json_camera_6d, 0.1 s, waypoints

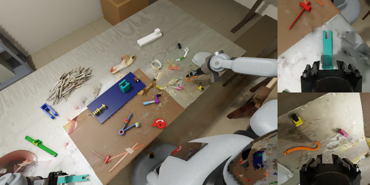R 355 -115 1029, -24 13 96, -94 22 -26, 28. L -390 475 783, 28 41 87, 11 89 -45, 50. Camera 960, 0 -44 -90
{"right": {"position": [0.355, -0.115, 1.029], "rotation": [0.247, 0.966, -0.073, -0.939, 0.220, -0.264], "gripper": 0.028}, "left": {"position": [-0.390, 0.475, 0.783], "rotation": [0.953, -0.219, -0.207, 0.107, 0.887, -0.449], "gripper": 0.050}}

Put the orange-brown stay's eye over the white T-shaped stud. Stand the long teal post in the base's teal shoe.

{"right": {"position": [0.371, -0.119, 1.034], "rotation": [0.263, 0.963, -0.065, -0.935, 0.238, -0.263], "gripper": 0.028}, "left": {"position": [-0.390, 0.474, 0.783], "rotation": [0.953, -0.219, -0.207, 0.106, 0.887, -0.450], "gripper": 0.050}}
